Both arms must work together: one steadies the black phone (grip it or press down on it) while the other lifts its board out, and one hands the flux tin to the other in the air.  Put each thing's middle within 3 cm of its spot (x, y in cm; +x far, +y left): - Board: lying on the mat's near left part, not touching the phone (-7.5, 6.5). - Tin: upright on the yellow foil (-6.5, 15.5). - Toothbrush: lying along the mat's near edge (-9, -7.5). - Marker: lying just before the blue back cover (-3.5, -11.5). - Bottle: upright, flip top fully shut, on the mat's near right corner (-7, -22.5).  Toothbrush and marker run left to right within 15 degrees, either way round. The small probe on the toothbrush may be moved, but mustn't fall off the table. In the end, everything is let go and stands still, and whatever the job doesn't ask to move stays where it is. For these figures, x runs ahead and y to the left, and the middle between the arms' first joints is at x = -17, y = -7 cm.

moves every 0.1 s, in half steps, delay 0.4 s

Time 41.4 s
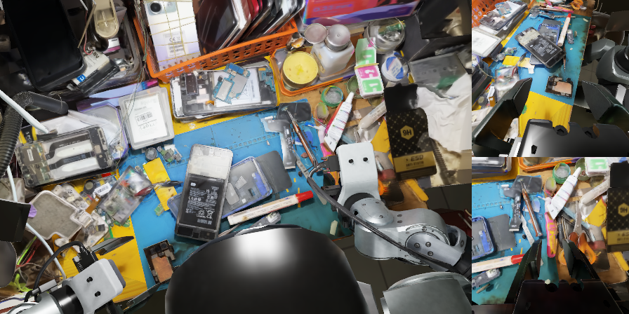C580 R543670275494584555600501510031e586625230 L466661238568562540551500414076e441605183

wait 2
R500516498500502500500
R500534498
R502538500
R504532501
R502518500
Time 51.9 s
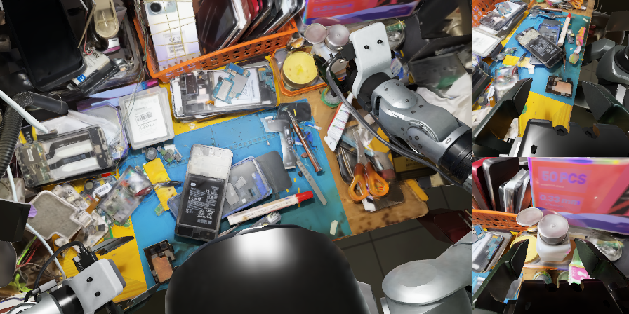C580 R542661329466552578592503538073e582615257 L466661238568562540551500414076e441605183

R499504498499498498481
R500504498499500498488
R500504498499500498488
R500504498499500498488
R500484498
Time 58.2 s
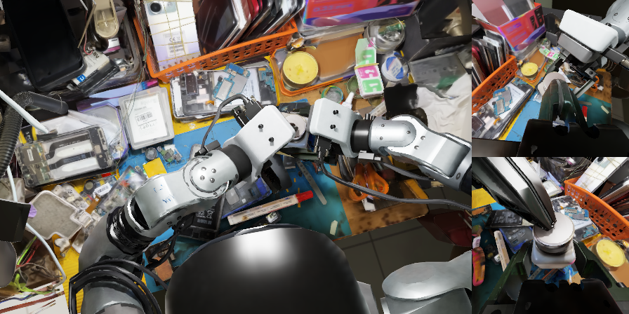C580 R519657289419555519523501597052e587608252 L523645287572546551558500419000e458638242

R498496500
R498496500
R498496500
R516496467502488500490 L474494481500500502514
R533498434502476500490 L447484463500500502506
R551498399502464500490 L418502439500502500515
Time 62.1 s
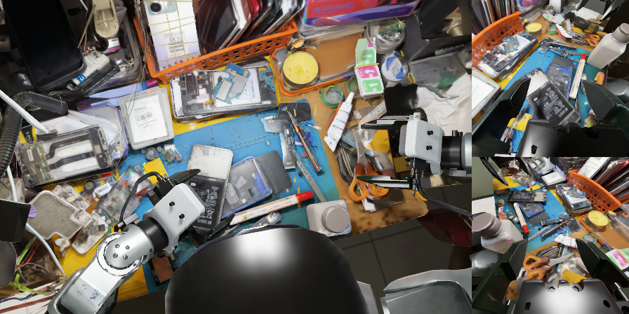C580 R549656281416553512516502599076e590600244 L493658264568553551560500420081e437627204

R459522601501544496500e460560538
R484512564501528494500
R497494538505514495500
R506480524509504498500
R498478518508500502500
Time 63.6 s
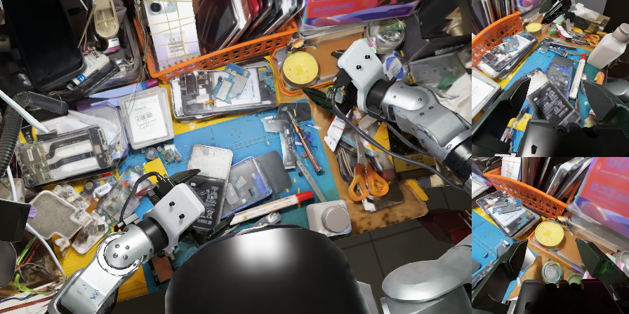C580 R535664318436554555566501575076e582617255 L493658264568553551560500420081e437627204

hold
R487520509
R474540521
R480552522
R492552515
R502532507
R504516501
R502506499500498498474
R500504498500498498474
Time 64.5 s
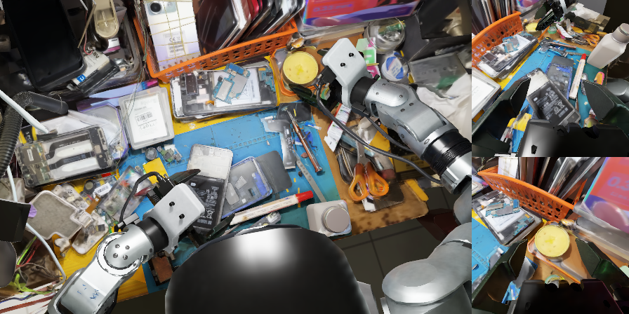C580 R530669322435553555566502575076e577622258 L493658264568553551560500420081e437627204

R500506498500500498486
R500504498499500498490
R501504496498500500490
R501506496498500500490
R501484496
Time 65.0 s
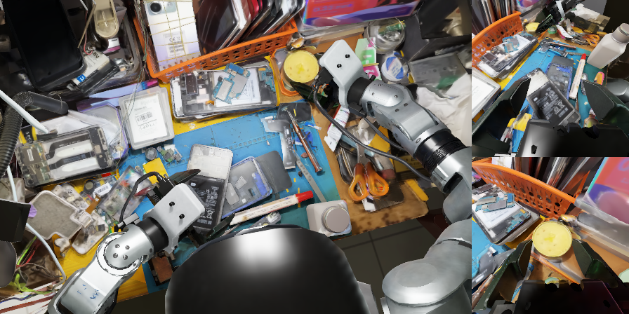C580 R530672322436554555566501576061e575624258 L493658264568553551560500420081e437627204

R501464496
R497448497
R494440501
R495456503
R493472504
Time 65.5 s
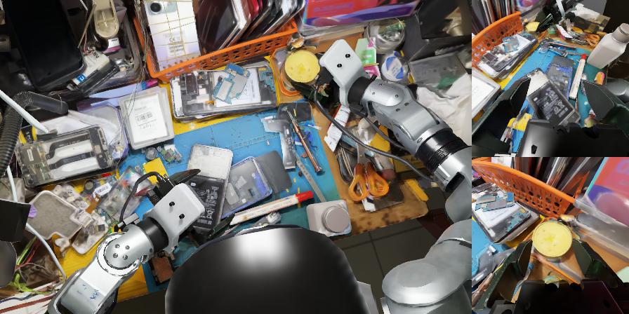C580 R531671322437555555565500576061e576623258 L493658264568553551560500420081e437627204

R494484507
R498486510
R498486510
R501488506
R501494504
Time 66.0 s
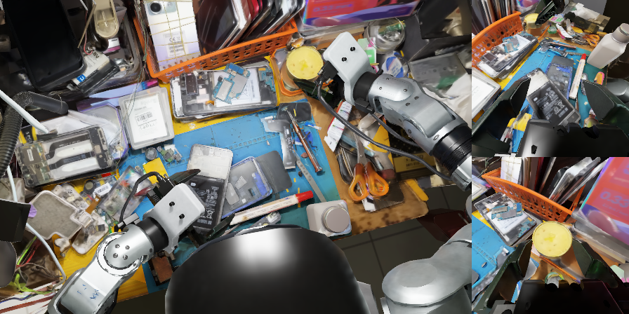C580 R531664321437556553565501576061e579618258 L493658264568553551560500420081e437627204

R500496502
hold
hold
R487492468500480500490
R475486434500460500490
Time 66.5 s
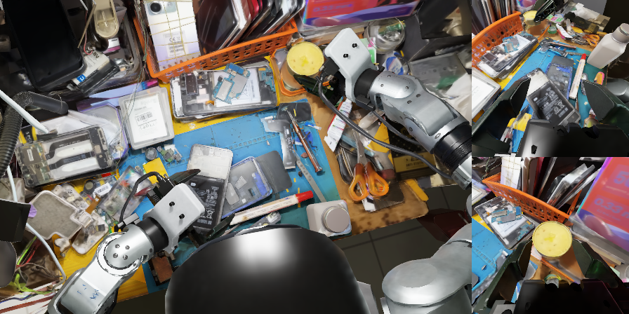C580 R531662322436555554566501576061e580618258 L493658264568553551560500420081e437627204

R459484397500436500490
R451488379500424500490
R445494378500420500490
R442500381499420498490
R442510391499420498490
R439512397499418498490e470534522
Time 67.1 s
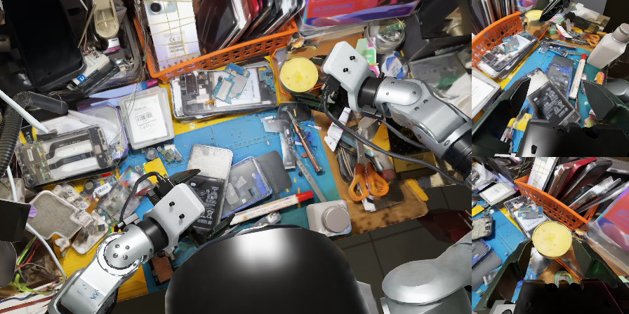C580 R526659311424554537545501589061e582615257 L493658264568553551560500420081e437627204

R443520404499420498490
R448520411499422494490
R451518420501426494490
R456524417499428494490
R478522445498456493490
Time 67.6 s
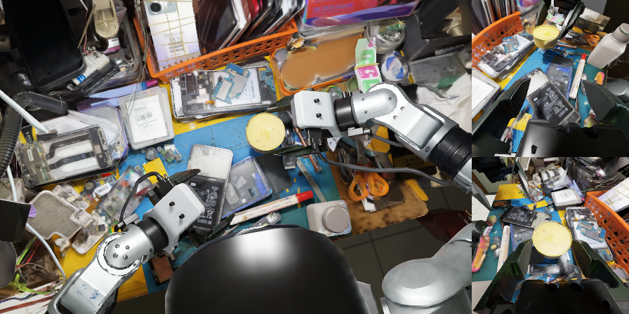C580 R511658287416552486484501599061e579617259 L493658264568553551560500420081e437627204

R498516475497480495490
R507512489497496495490
R502506492
R502506492
R502506492
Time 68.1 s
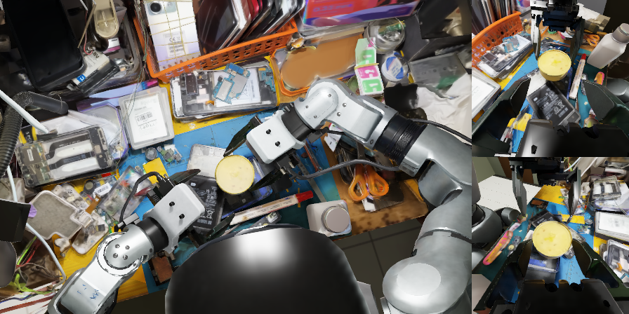C580 R501660272432553450441500581061e568623266 L493658264568553551560500420081e437627204

R501504494
R501504496
hold
hold
hold
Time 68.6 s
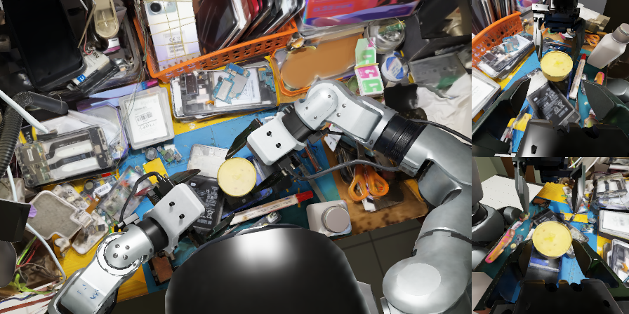C580 R501661272433554449440501580061e567623266 L493658264568553551560500420081e437627204

L518512512
L533524525
L542536529
L541544526
L525532514
L509520504
L500510500499500504469
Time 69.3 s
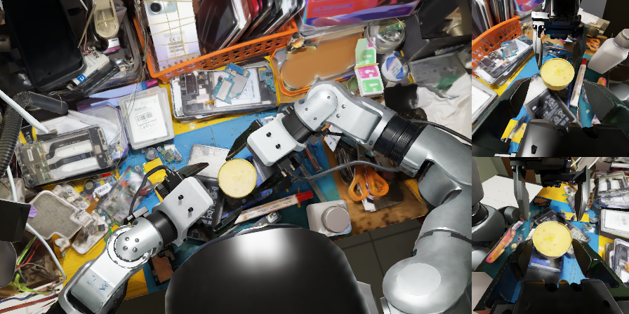C580 R502661271433554449440502580061e567623266 L496658267569551552560500420081e439631207

L500504502500500502469
L501502502502500500482
L502500500500502500489
L502500500500502500489
L502500499500500500489
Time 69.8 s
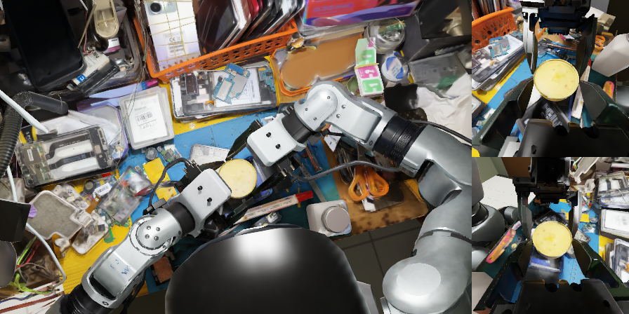C580 R502661271433554449440502580061e567623266 L502664270568553551560499420065e443636212

hold
hold
hold
hold
hold
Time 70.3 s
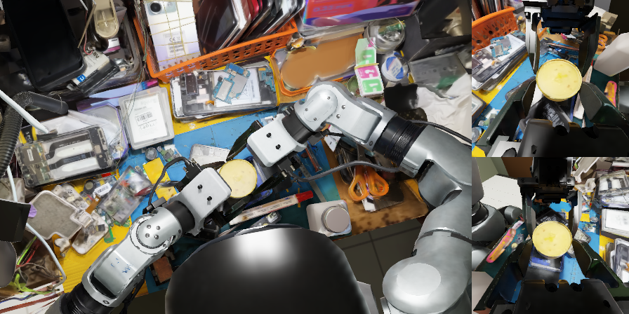C580 R502661271434554449440502580061e568623266 L501664270567553551561500420062e443636212

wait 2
R498498501500500500518
R498498501500500500518
R501500502502500500511
R503502503 L499496504
R503502503 L500496502
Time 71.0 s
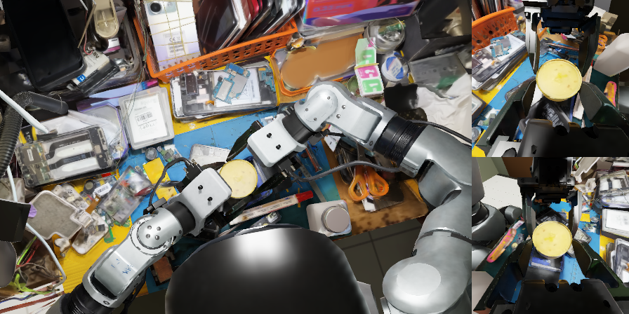C580 R502661271433554448440502580064e568623266 L502664270567553551561500421062e443636212

R504504501 L499496504
R521490515 L472494481
R539474528 L444492460500496500490
R558458539498518500500 L414488438502482499490
R566446543500536502500 L404478436507468496490
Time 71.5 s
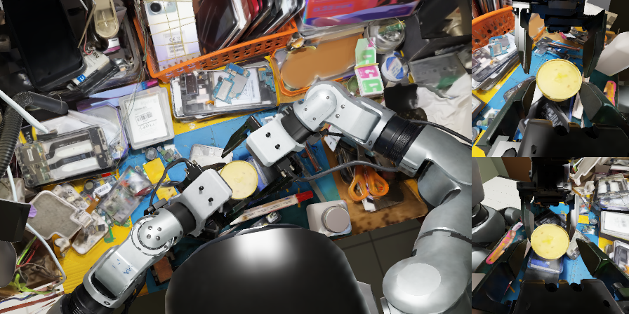C580 R501661271433553448440501580078e568622266 L502664270567553551561500420062e442635210

R561448535499550504500 L394474437511458498490
R548452530499554506500 L389468448516456500490
R522466518499536506500 L380478450517452504490
R504478509499516504500 L375488445515452508490
R493490502 L380510434511448507490
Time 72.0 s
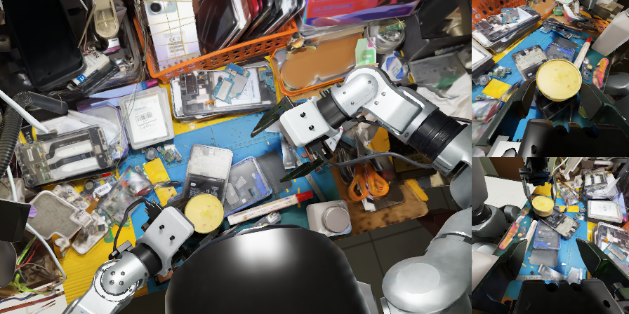C580 R513655279428556460452502588078e575617263 L486666254560557556571494430062e439621193

R500498500 L385530423505442505490
L406548428501446504490
L429558429496454501490
L460558453494474499490
L481554469494488499490
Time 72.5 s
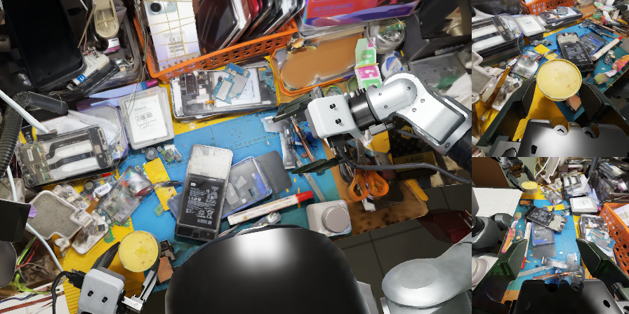C580 R518650281420554474470502595078e583611258 L461665241531552580593499464062e449607175

L495536480494496499490
L498522481492498498490
L502512484492500498490
L501510486
L501508486
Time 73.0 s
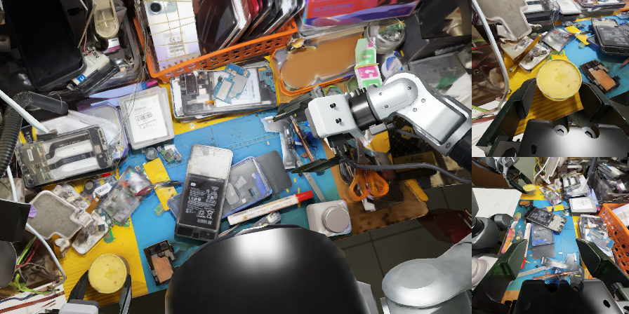C580 R518649282420554474470501596078e583611258 L449674233510550586599501488062e458614170

L501508486
L501508488
L500508490
L500506492
L500506492
L499506494
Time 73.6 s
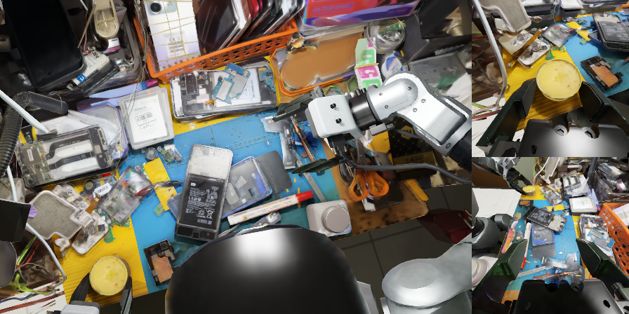C580 R518650282420554474471502596078e583611257 L449675232510551585599500488062e458615171

L499506496
L501504496
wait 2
L500502498500498500514
L499502498500498500514
L499492506504500501510
L500490510506502501500
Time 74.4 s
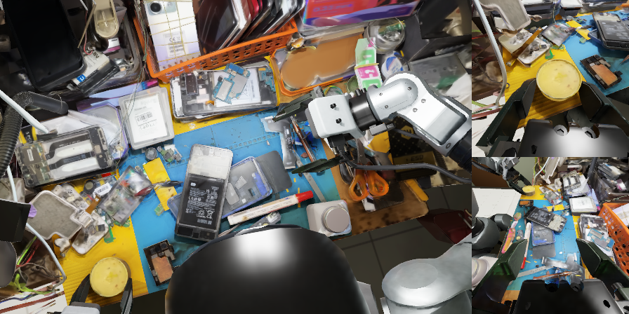C580 R518650282420554474471502596078e583611257 L449676231510552585599500488062e458615171

L500490510506502501500
L500492508
L499494506
L499462498
L497432487
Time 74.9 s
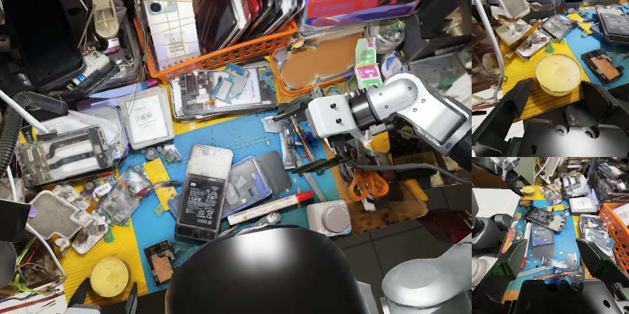C580 R518650282420554474471502596078e583611257 L449677230510554584599499489074e458614170

L497408487
L495400497
L497432505506498501500
L495466511506498501500
L496490509
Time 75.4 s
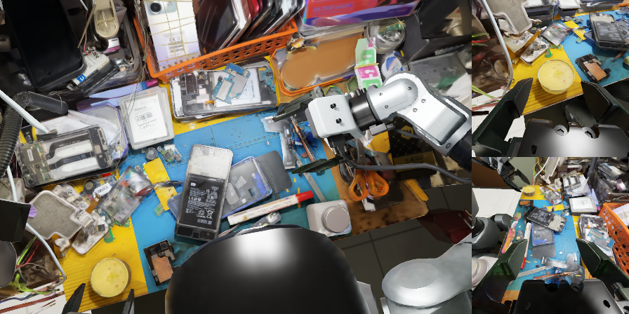C580 R518650282420554474471502596078e583611257 L449670227511555583599500488074e458608169

L496498501
L496500499
L497500497
L497502497
hold
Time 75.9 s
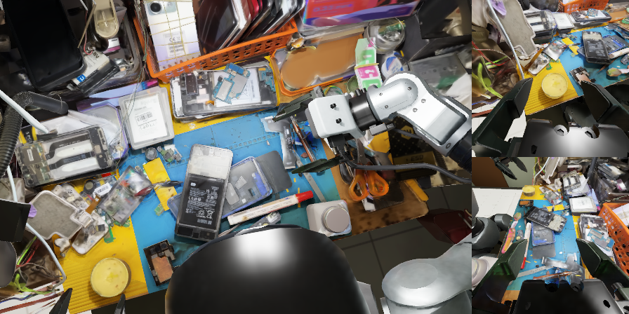C580 R518650282420554474471502596078e583611257 L449659228511553584599500487074e458597169

hold
hold
hold
hold
hold
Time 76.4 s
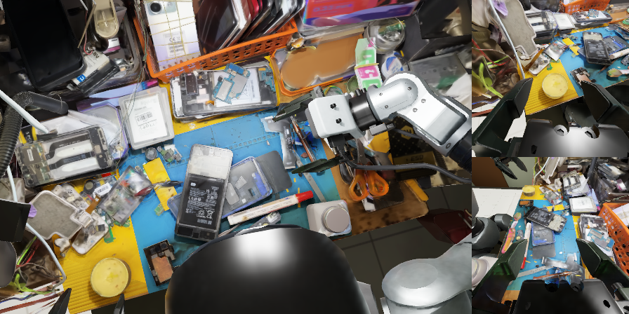C580 R518650282420554474471502596078e583611257 L449659228510553584599500488074e458597169

hold
hold
hold
hold
hold
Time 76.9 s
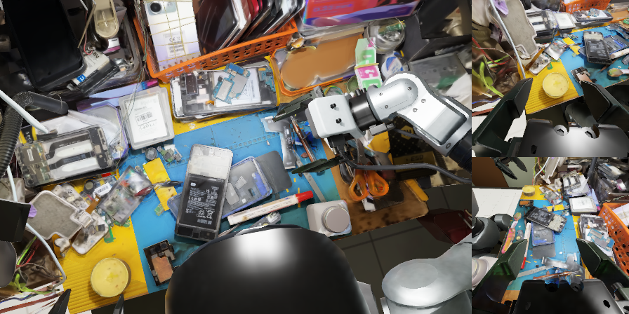C580 R518650282420554474471502596078e583611257 L449659227510553584599500488074e458597169

hold
hold
hold
hold
hold
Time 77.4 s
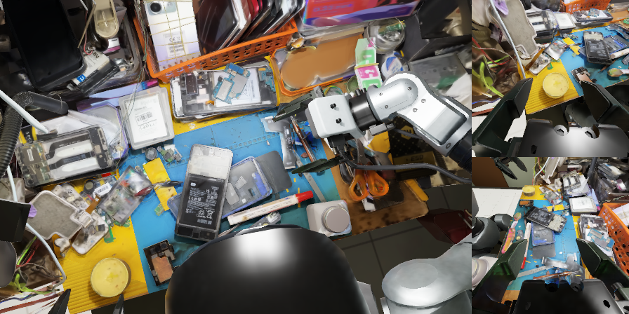C580 R518650282420554474471502596078e583611257 L449659227510553584599500488074e458597169

done
